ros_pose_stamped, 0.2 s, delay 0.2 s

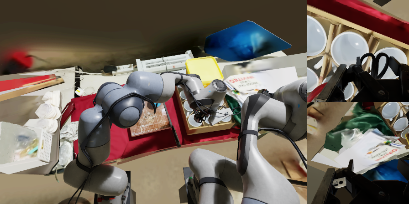R 244 -508 419, 40 -32 -86, 62 79 -1, 88. L 329 -289 109, 0 0 -100, -46 89 0, 62. Camera -123 16 1096, 51 -2 -86, -6 -100 -1
right_pose: {position: {x: 0.2442, y: -0.5081, z: 0.4191}, orientation: {x: 0.313, y: 0.912, z: -0.089, w: 0.248}}
right_gripper: {position: 0.0880}
left_pose: {position: {x: 0.3286, y: -0.2889, z: 0.1092}, orientation: {x: -0.236, y: 0.972, z: 0.001, w: 0.001}}
left_gripper: {position: 0.0625}

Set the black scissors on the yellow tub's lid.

right_pose: {position: {x: 0.2442, y: -0.5085, z: 0.4191}, orientation: {x: 0.313, y: 0.912, z: -0.089, w: 0.248}}
left_pose: {position: {x: 0.3283, y: -0.2851, z: 0.1285}, orientation: {x: -0.238, y: 0.971, z: 0.000, w: 0.001}}
left_gripper: {position: 0.0225}
